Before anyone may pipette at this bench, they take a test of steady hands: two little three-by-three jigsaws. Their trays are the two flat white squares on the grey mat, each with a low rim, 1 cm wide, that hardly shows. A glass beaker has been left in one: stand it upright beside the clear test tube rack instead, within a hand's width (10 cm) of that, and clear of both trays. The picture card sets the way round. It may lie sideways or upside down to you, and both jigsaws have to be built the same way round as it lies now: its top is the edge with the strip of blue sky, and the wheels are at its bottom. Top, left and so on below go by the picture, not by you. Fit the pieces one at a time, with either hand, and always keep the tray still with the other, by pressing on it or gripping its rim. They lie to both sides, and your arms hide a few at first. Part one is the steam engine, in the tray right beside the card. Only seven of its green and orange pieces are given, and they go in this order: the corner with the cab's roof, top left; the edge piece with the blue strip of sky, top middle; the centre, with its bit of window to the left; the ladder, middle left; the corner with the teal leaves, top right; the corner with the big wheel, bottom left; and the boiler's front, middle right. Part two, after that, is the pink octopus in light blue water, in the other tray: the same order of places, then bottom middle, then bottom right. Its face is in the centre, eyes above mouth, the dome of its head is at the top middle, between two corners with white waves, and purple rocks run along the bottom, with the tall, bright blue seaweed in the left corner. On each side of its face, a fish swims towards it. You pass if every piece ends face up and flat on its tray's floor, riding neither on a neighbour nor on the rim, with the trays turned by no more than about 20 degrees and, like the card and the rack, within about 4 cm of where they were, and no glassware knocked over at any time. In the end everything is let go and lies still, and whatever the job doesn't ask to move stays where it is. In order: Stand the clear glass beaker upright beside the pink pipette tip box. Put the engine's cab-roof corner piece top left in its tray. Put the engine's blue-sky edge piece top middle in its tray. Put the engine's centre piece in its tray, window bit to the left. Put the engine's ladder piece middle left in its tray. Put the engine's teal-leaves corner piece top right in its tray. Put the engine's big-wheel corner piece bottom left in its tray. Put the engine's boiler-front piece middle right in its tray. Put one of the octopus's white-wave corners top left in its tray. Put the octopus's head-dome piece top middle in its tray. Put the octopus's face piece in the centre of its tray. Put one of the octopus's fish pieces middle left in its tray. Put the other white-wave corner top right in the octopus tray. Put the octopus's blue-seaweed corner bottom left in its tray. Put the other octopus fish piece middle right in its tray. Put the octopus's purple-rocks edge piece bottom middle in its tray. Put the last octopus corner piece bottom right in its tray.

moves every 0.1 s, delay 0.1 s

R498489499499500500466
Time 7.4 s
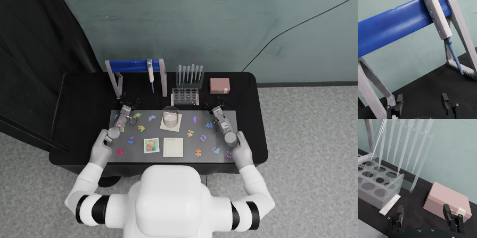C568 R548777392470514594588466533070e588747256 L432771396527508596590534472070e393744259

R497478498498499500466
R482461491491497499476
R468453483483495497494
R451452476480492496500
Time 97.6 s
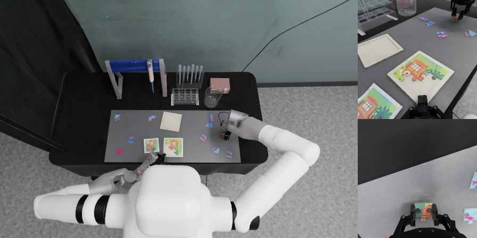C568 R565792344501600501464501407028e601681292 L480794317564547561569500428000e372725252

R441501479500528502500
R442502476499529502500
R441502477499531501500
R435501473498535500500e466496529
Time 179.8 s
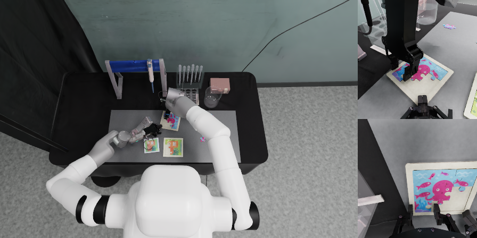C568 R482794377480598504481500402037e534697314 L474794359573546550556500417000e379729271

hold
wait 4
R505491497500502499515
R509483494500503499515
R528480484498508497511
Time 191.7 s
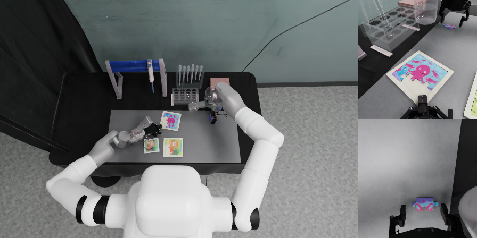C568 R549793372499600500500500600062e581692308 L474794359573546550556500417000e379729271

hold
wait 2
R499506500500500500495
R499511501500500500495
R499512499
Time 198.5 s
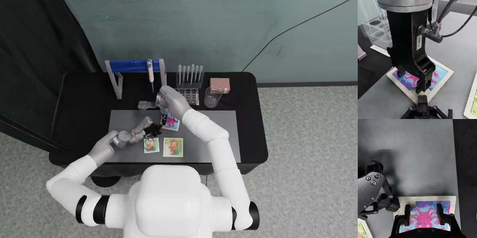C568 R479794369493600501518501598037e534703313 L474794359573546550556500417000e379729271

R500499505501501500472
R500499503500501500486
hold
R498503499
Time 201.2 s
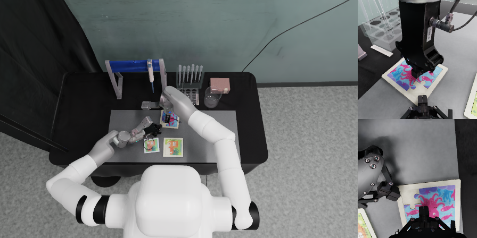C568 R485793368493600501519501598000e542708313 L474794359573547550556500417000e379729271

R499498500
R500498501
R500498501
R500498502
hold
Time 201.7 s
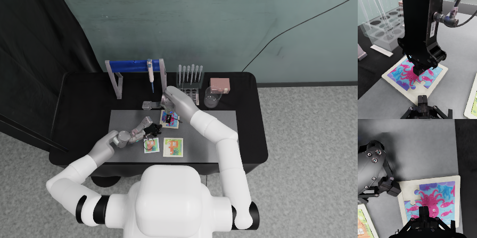C568 R485793368493600501518501598000e544707313 L474794359573547550556500417000e379729271

hold
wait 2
R506492500500504500500 L496491498497499502500
R511484500500508500500 L492481496493498503500
R522482499505519507500 L475475490482493510500
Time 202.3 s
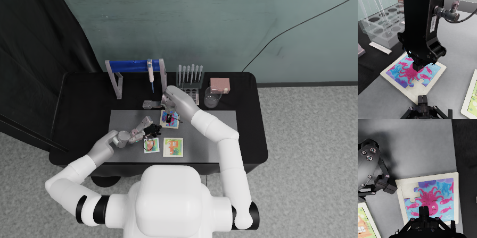C568 R487790368493600501522501598000e547707313 L473794357572551547557497418000e378728270

R516490498505515507500 L480476496487494509500
R523495491506519511500 L476471495485493511500
R510497493505513508500 L482483494487494508500
R523498492515519517500e571527469 L473480495485491513540
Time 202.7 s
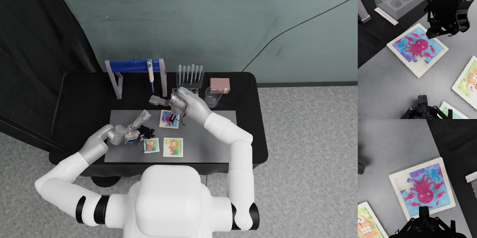C568 R491786367483598510542498591000e563712309 L462789351557574537566486426000e373721271

R523498489525523528500e588558437 L458493483473484522540
R517501477528525540500e592568411 L454487483472480526533
R517502470528526546500e581557401 L457487482473479527514e506471548
R515512464521518538500e554534415 L449498479476481528500e500461543
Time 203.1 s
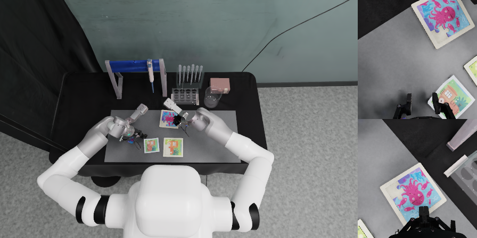C568 R497784366454571554570492571000e588726289 L447788344526595517584486448040e374718277

R505516467518510531500e527522438 L441504474477483529500e498459537
R503522473508504517500 L449507480484488523500e497467526
R503527481499501503500 L461509489491493515500e497476514
R500511495 L484503502499497505500
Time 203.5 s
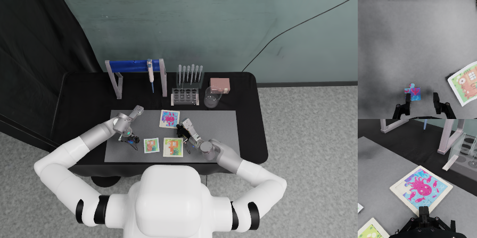C568 R498789357443546568577500564000e597734270 L431793336500600498593499462041e375711285

R499505497 L499498506
R499502497 L502496505
R499502498 L502496505
R499502498 L502496505
R499502498 L502496505
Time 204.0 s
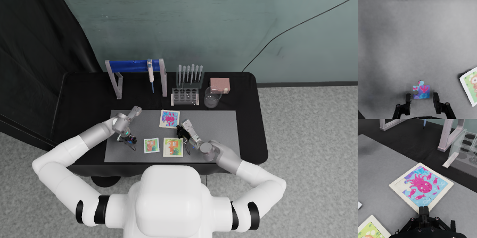C568 R498790357444546568577500564000e597734269 L430793337500600498593500463041e374709286

R499502498 L502497504
L501498502
L501499502
hold
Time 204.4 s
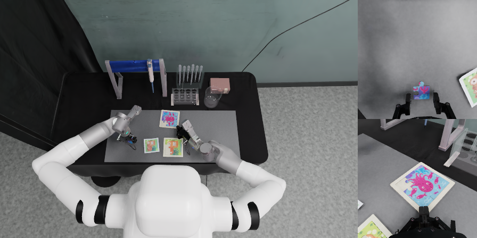C568 R497790356443547568577500564000e597734269 L431792337500600499593500463041e374708287

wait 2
Le498487506
Le497473512
L496499500e498465514
L496499501e500464515
L498498502e501469513
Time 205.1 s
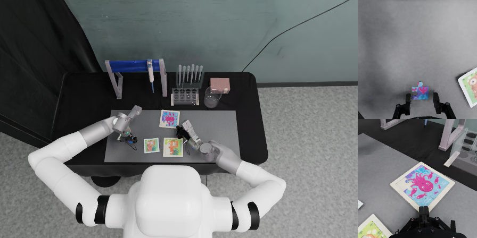C568 R497790356444547568577500564000e597735269 L431793337500600499593500463041e374701290

L500497505
L501497504
L501498502
hold
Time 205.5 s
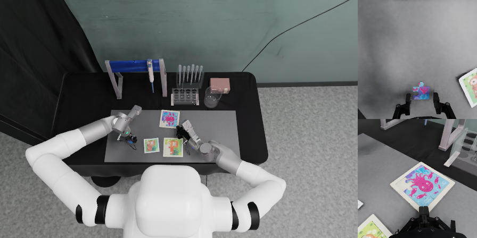C568 R497790356444547568577500564000e597735269 L431792338500600500593500463041e374696292

hold
L499501499
hold
hold
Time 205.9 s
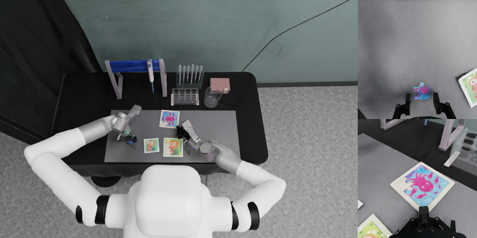C568 R497790356444547568577500564000e597735269 L431792338500600500593500463041e374694293

hold
hold
R499504502 L500506500500500500495
R498507503 L500511499500500500495
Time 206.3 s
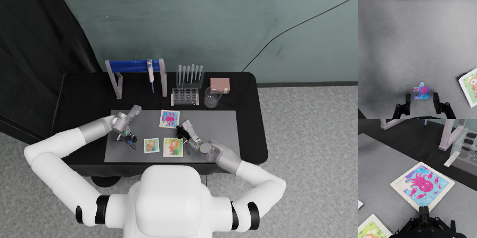C568 R497790357444547568577500564000e597735269 L431792338500600500593500463040e375694293

R498508503 L499511498
R498506503 L499508498
R499504503 L500505499
R499503503 L500504499
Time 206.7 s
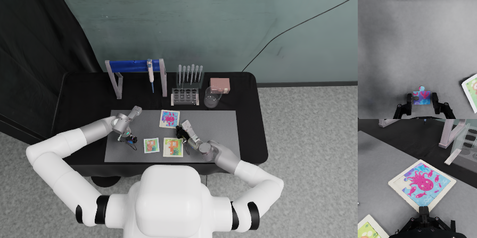C568 R497793358444547568577500564000e595736270 L431795338500600500593500463037e375695294

R500503502 L499503499500500500486
R501504500 L499502499500500500486e501494503
R501503500 L499501499500500500490e501493503
R501503500 L498499499500500501494
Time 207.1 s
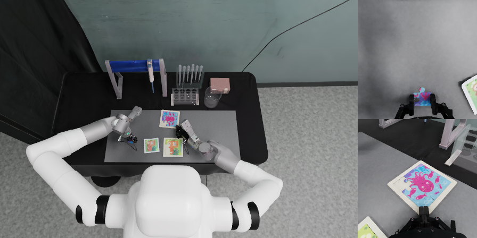C568 R496794358443546568577500564000e595736270 L431796338501600500593499463028e375694294

R501503499 L498500499500500501494
R502503499 L500500499499500500494
R502503499 L500500499499500499504
R501503499
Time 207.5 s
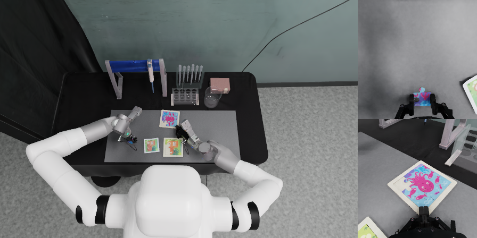C568 R496794358443546568577500564000e595736270 L431796338500600500593500463028e376694294

R501503499
R501502499
R501502499
R501502499
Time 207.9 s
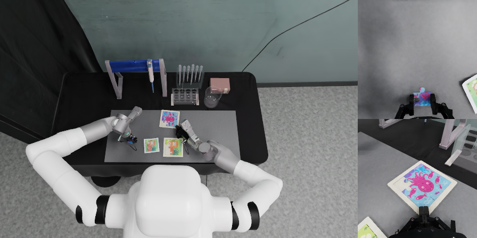C568 R496794358443546568577500564000e595736270 L431796338500600500593500463028e376693295

R501502499
R501502499
R501502499
R501502499
R501502499
R501501500 L505493503500503500500
R501500500 L509486506500505500500
L527487516501520500500
L540492525501534500500
L549496527500539499500
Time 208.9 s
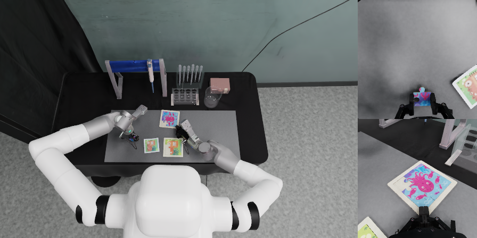C568 R496794358443546568577500564000e595736270 L436792342499600500583500445028e380692299

L548499526500539499500e545484540
L548500525500541500500e556465543
L547498530501545502500e568456542
L547497533501548502500e574462536
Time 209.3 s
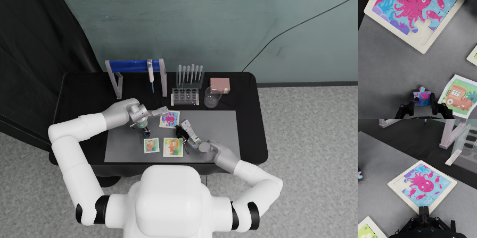C568 R496794358443546568577500564000e595736270 L457793351503600499540498408028e400687313

L546497533501548503500e573474526
L539498528501532503500
L535501523501517501500
L523506515501508500500
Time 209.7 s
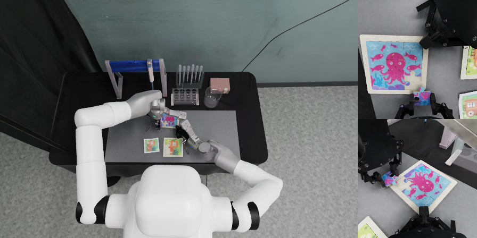C568 R496794358443546568577500564000e595736270 L473792361500600499494499400028e420680320

L513510506
L505508500e502514500
L504503499e498510500
L505501498
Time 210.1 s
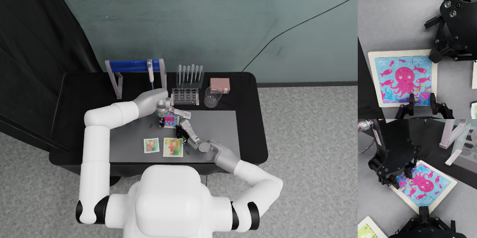C568 R496794358443546568577500564000e595736270 L477794364499600501489500401028e427683321

L502501499
L502501499
L502500499
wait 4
L499502499
L498503499
L498502499
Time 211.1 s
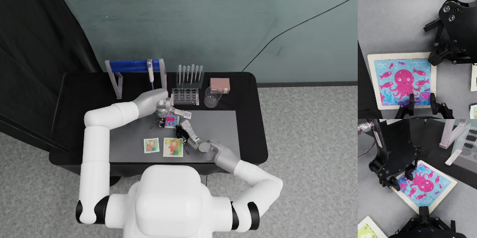C568 R496794358443546568577500564000e595736270 L477794364500600500490500401028e426684321

L498501500
hold
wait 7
L500500500500499500514
L500500500500499500509
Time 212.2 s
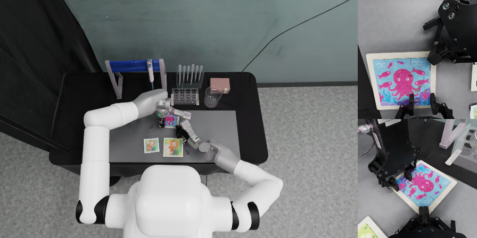C568 R496794358443546568577500564000e595736270 L477795364500600500490500401030e426685321

L500500500500500500505
hold
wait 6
R501491499 L500492499
R501483499 L499483499
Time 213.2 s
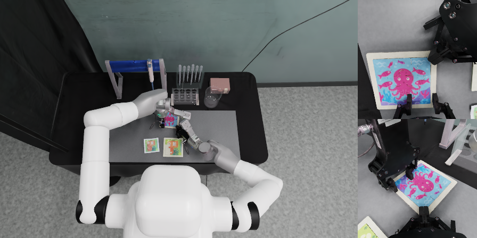C568 R497794358444548568577500564000e596735270 L477794363500600500489500401037e424683321

R508465498501500501540 L490467497
R512449497502499502540 L483456495
R520454496503499502537 L476462493
R523466494503500502518 L473474491
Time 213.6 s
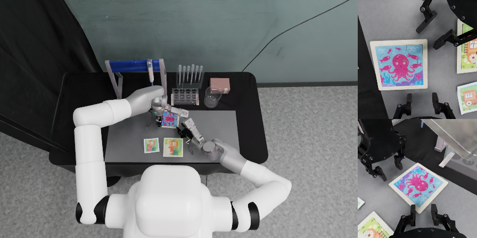C568 R502783355444549567577500564034e602730268 L472782361500600500489500401037e419676320

R518481494502500502506 L477488492
R509488495 L484494496e483500494
R502492498 L492498498e491504498
R498493500 L499500498
